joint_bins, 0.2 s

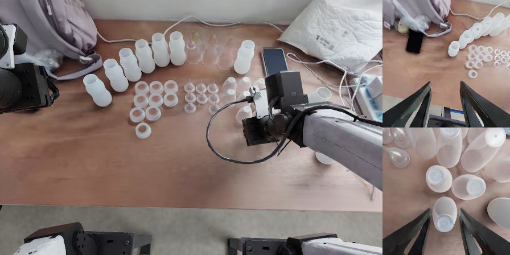R joints 9 87 42 -24 -2 -4, 304 -174 28, 35 9 -93, 24 -97 -1, 52. L joints 12 67 70 -63 0 0, 272 289 229, 49 11 -86, 21 -98 0, 52. Camera 50 -10 564, 43 2 -90, 4 -100 -1

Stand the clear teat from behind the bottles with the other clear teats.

127 120 135 120 127 126 139 128 128 128 128 128 128 137
